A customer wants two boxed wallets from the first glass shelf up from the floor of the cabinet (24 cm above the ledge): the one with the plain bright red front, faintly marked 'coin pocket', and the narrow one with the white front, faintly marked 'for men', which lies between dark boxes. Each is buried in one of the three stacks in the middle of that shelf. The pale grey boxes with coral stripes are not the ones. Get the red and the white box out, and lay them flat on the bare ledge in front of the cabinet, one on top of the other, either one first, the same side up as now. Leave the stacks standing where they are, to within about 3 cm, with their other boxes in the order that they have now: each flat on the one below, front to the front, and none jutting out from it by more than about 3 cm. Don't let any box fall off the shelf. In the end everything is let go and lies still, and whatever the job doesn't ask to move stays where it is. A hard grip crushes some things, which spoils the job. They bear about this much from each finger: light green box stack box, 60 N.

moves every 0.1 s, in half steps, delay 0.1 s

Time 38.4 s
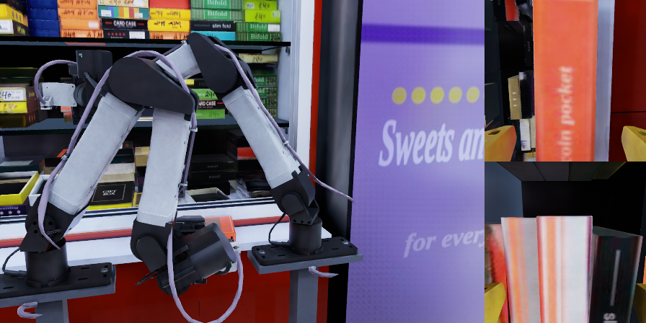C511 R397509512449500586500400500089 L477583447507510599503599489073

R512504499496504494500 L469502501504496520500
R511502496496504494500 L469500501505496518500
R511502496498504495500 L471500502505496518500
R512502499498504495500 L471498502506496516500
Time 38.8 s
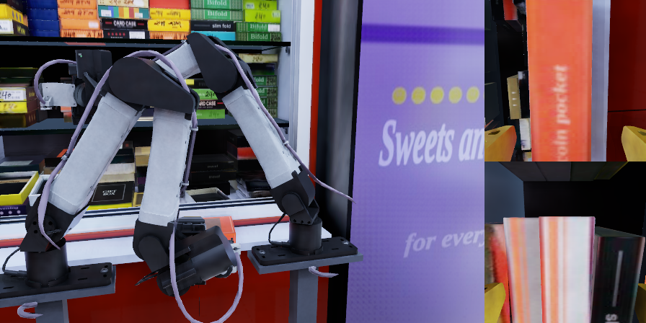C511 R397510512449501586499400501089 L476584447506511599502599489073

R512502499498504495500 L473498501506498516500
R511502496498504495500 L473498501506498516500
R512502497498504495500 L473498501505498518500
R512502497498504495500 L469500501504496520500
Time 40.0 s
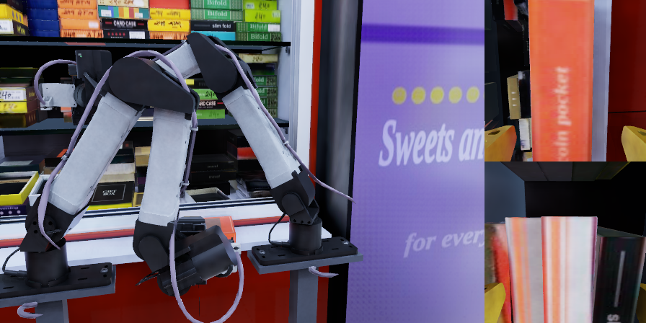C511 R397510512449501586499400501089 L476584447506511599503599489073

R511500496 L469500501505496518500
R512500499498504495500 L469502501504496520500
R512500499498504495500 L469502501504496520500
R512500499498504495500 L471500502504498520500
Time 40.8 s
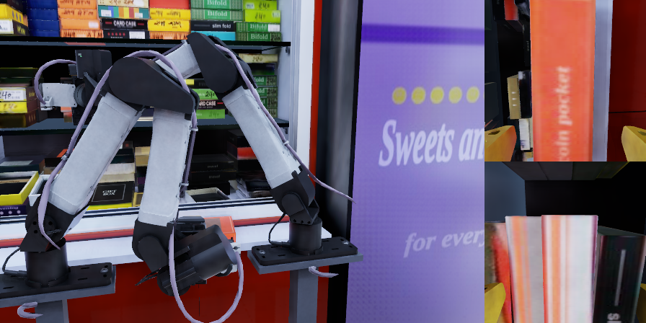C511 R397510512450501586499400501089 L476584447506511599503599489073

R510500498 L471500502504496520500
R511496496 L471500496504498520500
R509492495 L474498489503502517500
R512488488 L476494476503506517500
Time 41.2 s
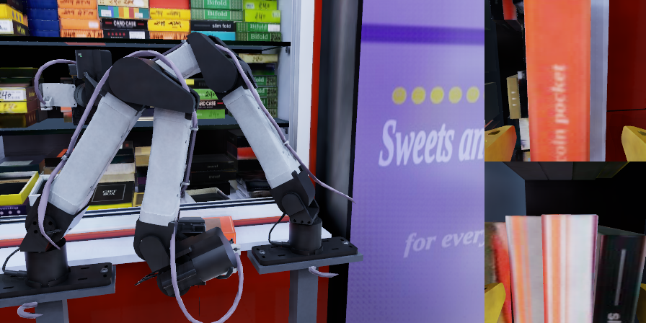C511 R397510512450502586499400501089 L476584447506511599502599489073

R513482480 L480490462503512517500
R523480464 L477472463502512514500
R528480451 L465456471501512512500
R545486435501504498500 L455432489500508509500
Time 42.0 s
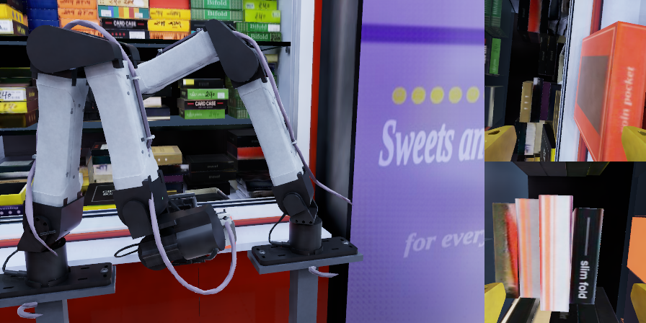C511 R405506501451503587497400501089 L476569440518512598515598485073

R578498463502510501500 L452460514499504517500
R582488464504510502500 L452454520497502507487
R585484468503508503500 L446460528498500505487
R589490472502508501500 L437466533497498507493
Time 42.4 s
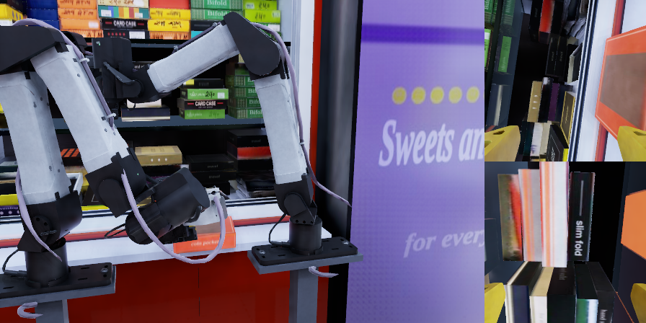C511 R416505495454502589498400501089 L472559441521513597521596483064

R593494474503508499500 L437466533496500505500
R591496473503508499500 L439468534495500502500
R587502473502508496500 L439476534494502504500
R584504483502506496500 L435488532492500507500
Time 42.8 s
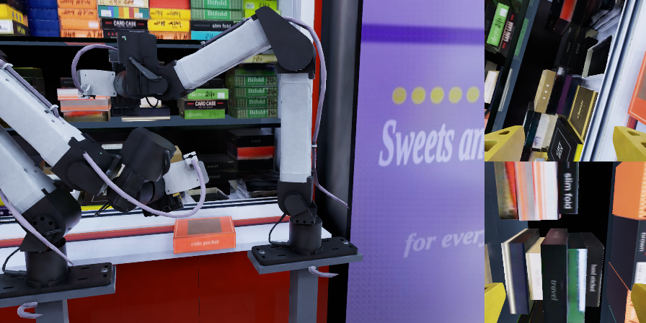C511 R430502492457500590500400500089 L463547447519511597537591482061

R586506490501506494500 L433498532491502509500
R576512497501504492500 L438512527491502511500
R559514509500504491500 L438522525487502510500
R545520522499502488500 L439532523485504509500
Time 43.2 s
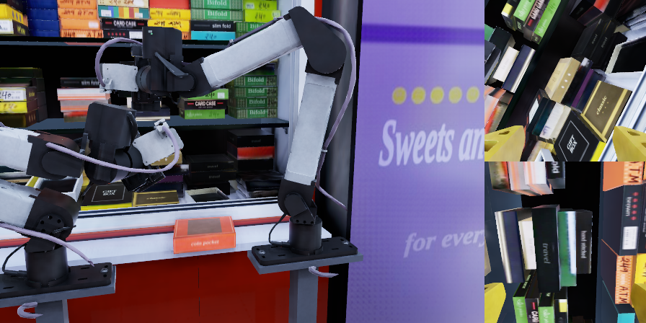C511 R443499489458498591504400500089 L451538453515509599552584485061

R532526527498502486500 L442530522485504504500
R512530527498498486500 L445524521484506497500
R496530529499496487500 L453524523481508494500
R487528529499496488500 L459518519483512488500
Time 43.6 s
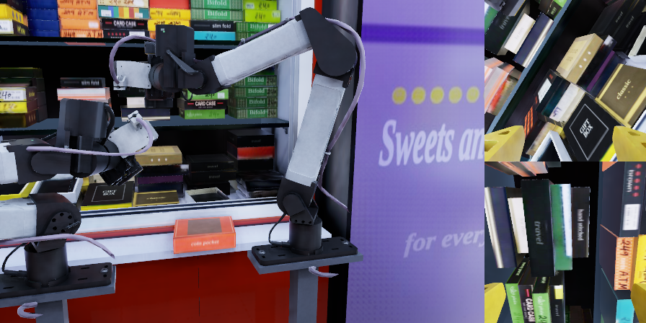C511 R448498494461498592504400499089 L436537459505509599560579489061

R482528525499496488500 L466510518483514479500
R478524519499496488500 L472504518484518471500
R481514513499496493500 L487502514486520472500
R487508510501496494500 L494496513490520465500
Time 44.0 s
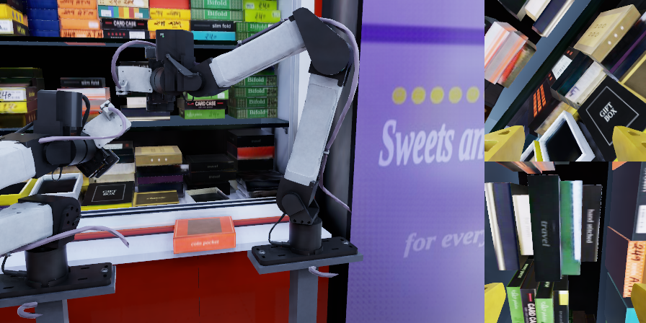C511 R448500498460500592501400500089 L421535463495513599569572494061

R490510507499498493500 L496484514495520458500
R491512505499498493500 L481468513498510451500
R492514503499500493500 L473458512501504450500
R492514503499500493500 L478454510501504448500
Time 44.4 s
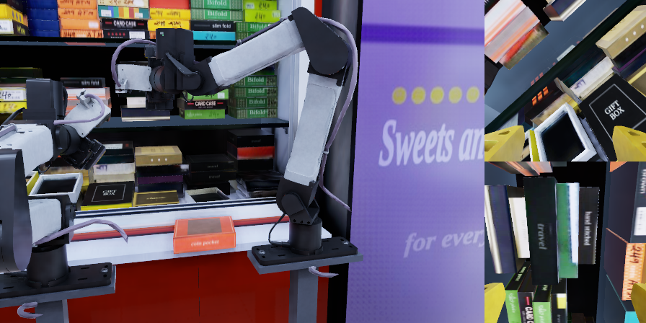C511 R447500498460499591502400500089 L413532465495517598582558494061

R492516503499500493500 L475454511502502446500
R492516503499500493500 L471460511501500448500
R492516503499500493500 L474468510500500452500
R492516503499500493500 L483478508500502461500
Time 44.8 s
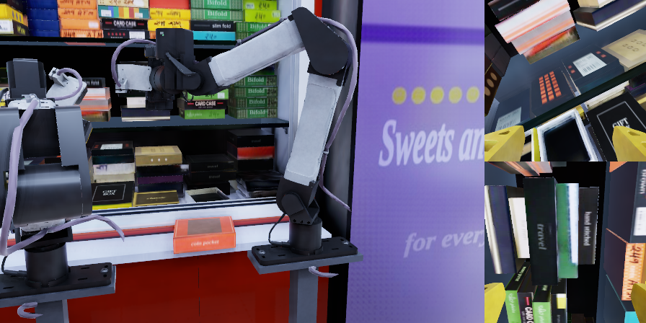C511 R447500498459499591502400500089 L405524467493516598593536501061

R492514503499500493500 L490480507500504465500
R492512503499500493500 L491484505500502471500
R495508502 L489488504501502474500
R497504501 L492492503499502478500
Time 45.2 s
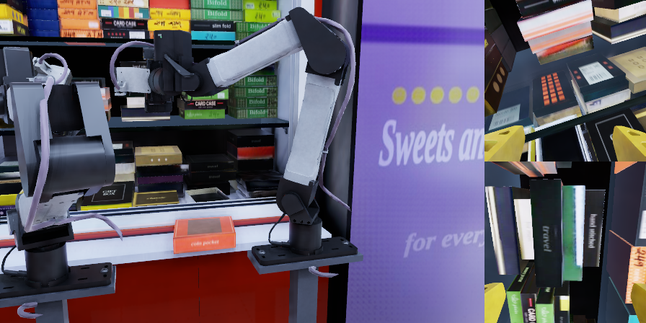C511 R446501498459500591500400500089 L401520468493517598598521504061

R497504501 L493496501497502481500
R497504501 L497496501498502486500
R497504501 L497498501498502486500
R497504501 L496502500496502485500
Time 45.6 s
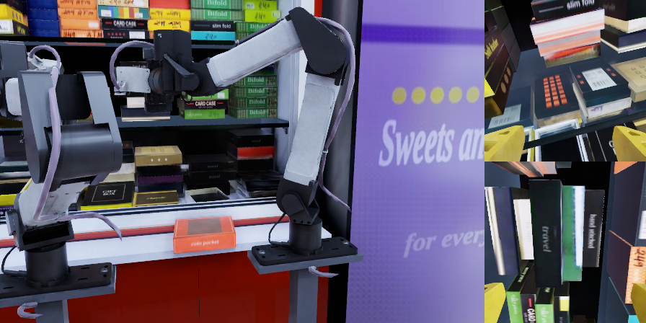C511 R446501498459500591500400500089 L399517469492516598599514506061

R497506501 L493502501496500485500
R497506501 L498504499497502488500
R500504500 L504508500496504489500
L505510498497504492500
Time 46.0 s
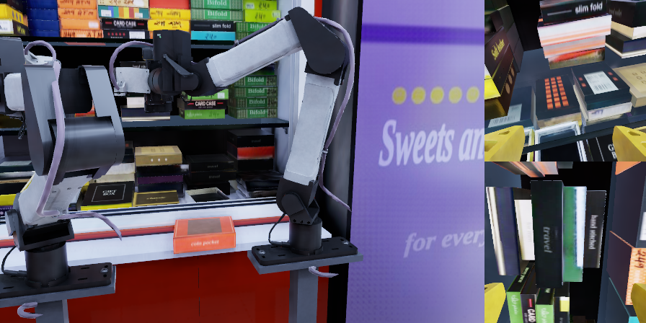C511 R446501499459501591499400500089 L397516469491516598599510507061

L505510498496504494500
L505510498495504496500
L505512498495504496500
L505512498495504496500
L505512498495504496500
L505512498495502496500
L505512498495502496500
L503512497495502496500
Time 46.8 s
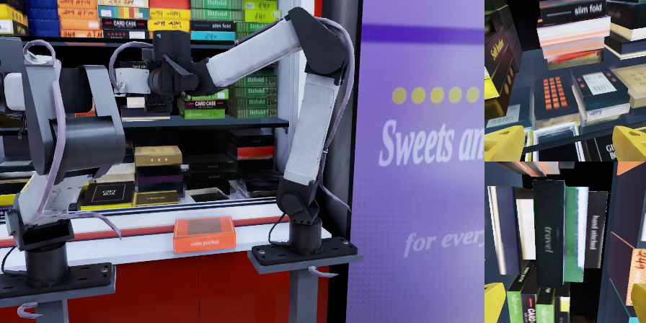C511 R446501499459501591498400500089 L397516469492516598599509507061

L503512497495502496500
L503512497495502496500
L503512497495502496500
L503512497495502496500
L503510497
L503508499
L503504499
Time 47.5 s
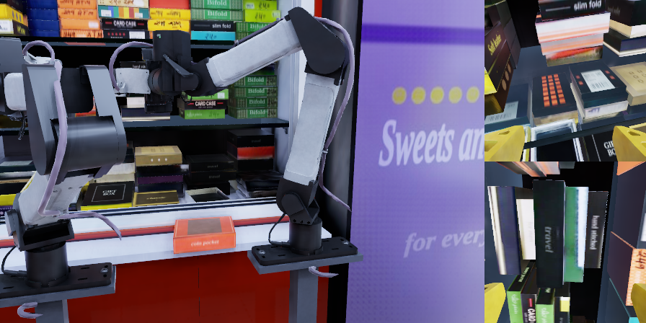C511 R446501499459501591498400500089 L398517469493518598600507506061

hold
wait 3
R497500507
R493502515
R486502536500498500500
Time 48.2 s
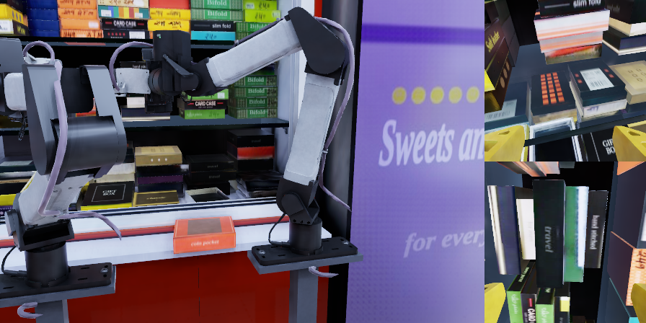C511 R446502499460501592498400500089 L398517469493519598600507506061

R475502550
R469498560
R465496559501492503500
R466494551502492505500
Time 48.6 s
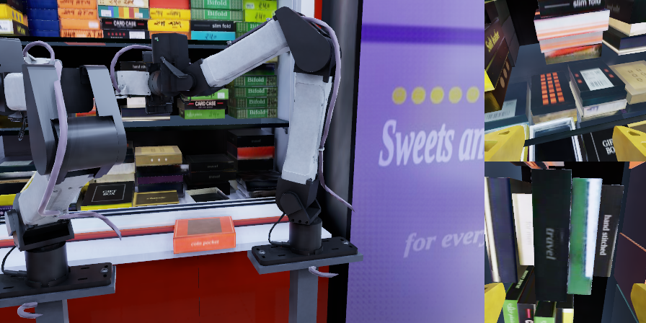C511 R444503508461503592496400501089 L398517469493519598600507506061

R471494546502492505500
R472492538502494505500
R475492537502494505500
R478490534504496506500
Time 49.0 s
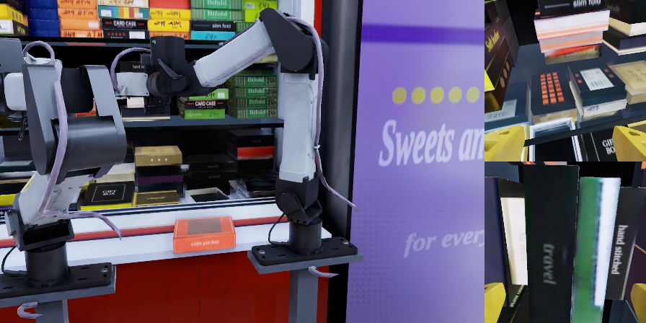C511 R441504515459503591496400502089 L398517469493519598600507506061

R480494535504496506500
R483494528502496505500
R484492521502496505500
R488490512502498505500
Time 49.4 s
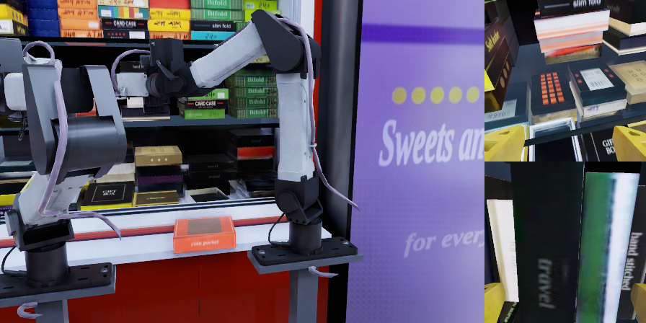C511 R440504520459503591496400502089 L398517469493519598600507506061

R489492506
R491496505503498503460
R492496503503498503460
R492496503503498503478
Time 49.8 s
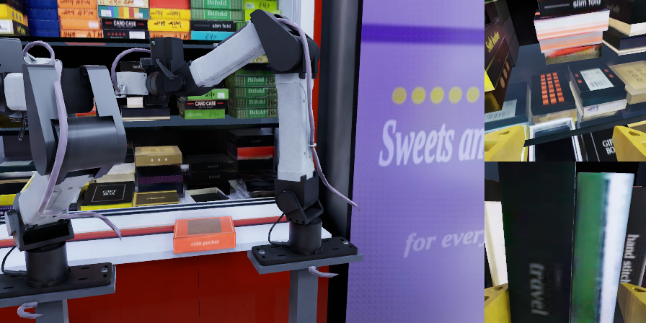C511 R439503521458503591497400502067 L398517469493518598600507506061

R492496503503498503486
R492496503503498503486
R492496503503498503486
R492490503
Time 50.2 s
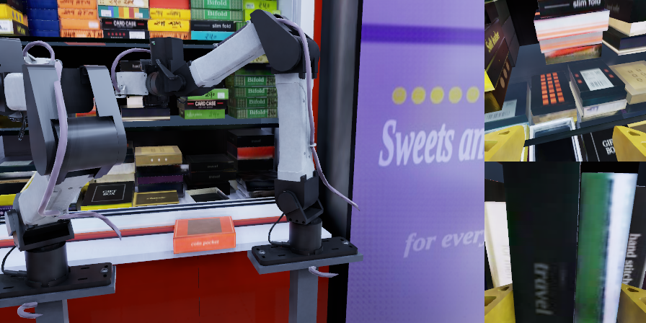C511 R439504521458503591497400501063 L398517469493518598600507506061

R493484501505498504490
R494472499506500505490
R495460498510500507490
R496450498513500510490
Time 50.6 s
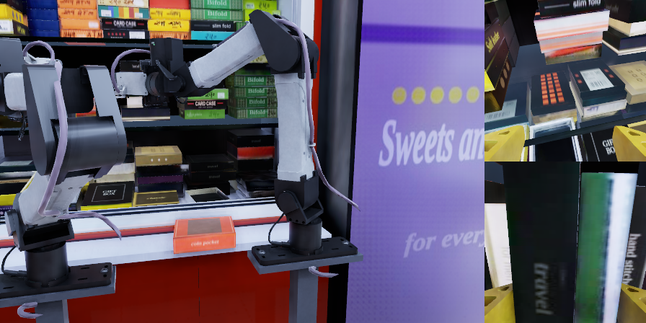C511 R439504521458502591497400501063 L398517469493518598600507506061

R497438497514500513490
R498434495515500515490
R498428495517500516490
R501430494516500518490
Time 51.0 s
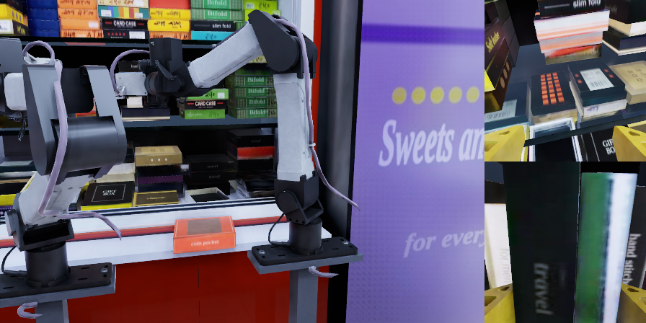C511 R438503522458502591495400500063 L398517469493518598600507506061

R501430494513500519490
R501430494513498519490
R501430494513500521490
R501430494513500521490
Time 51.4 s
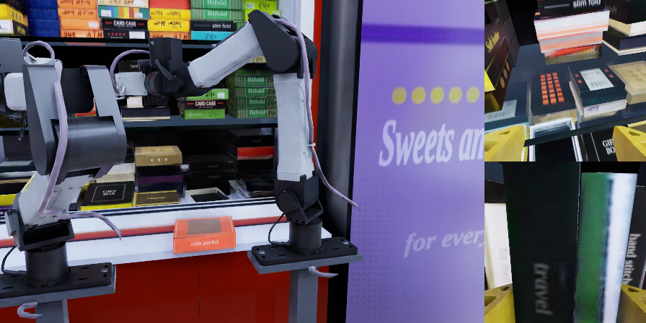C511 R438503522458502591494400499063 L398517469493518598600507506061

R502430495513500521490
R502432495513500521490
R502434495513500519490
R502434495513500519490
R502434495513500519490
R502434495513500521490
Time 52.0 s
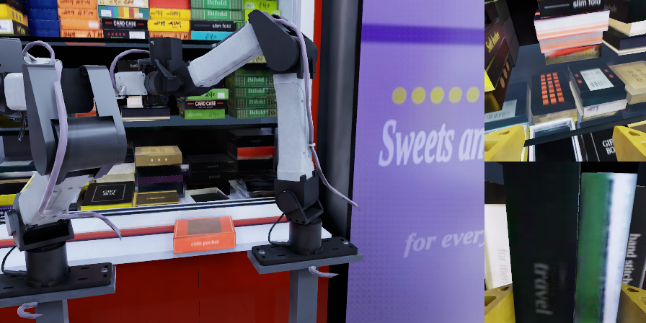C511 R438503522458502591494400499063 L398517469493518598600507506061

R502434495513500521490
R502436495513500521490
R503440493511500520490
R503440493512500518490
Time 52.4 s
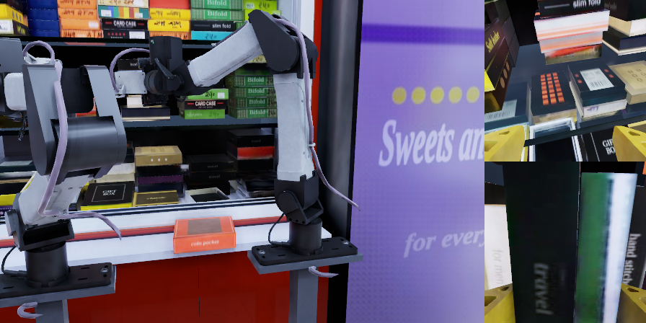C511 R438502522458501591494400498063 L398517469493518598600507506061

R503440493512500518490
R502440495512500518490
R502440495511500520490
R502440495511500520490
R503442493512500518490
R503444493512500518490
R503444493512500518490
R503444493512500518490
R505444494512500518490
R504444495512500518490
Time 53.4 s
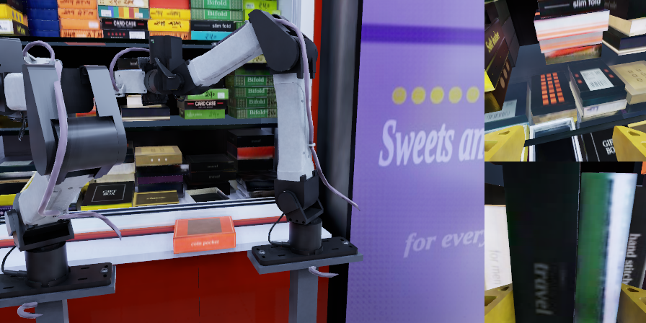C511 R438502522458501591495400498063 L398517469493518598600507506061

R504446495510500517490
R504450495510500517490
R502452495509500515490
R504454495509500515490
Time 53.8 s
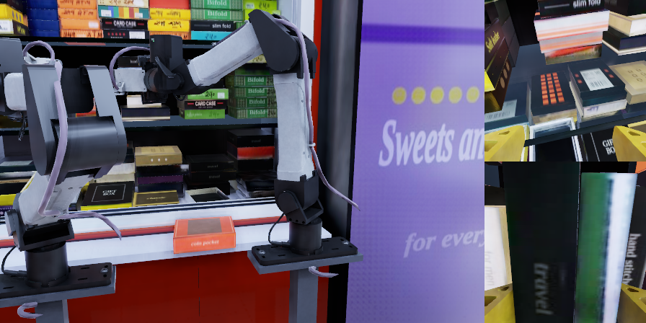C511 R438500522458499591496400497063 L398517469493518598600507506061

R504454495509500515490
R504456495509500515490
R503456493509500515490
R507456485509500515490
R509458480507500514490
R517462457507500514490
R523466434507500514490
R534468410505500513490
R541462402507502514490
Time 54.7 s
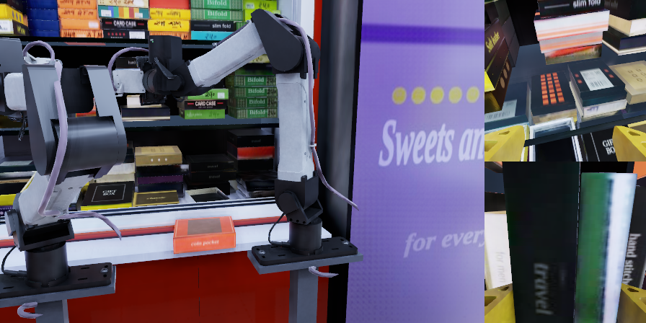C511 R438501516456500590495400497063 L398517469493518598600507506061

R542458425506506516490
R549464430507508514490
R553478430505510513490
R551488435504510511490
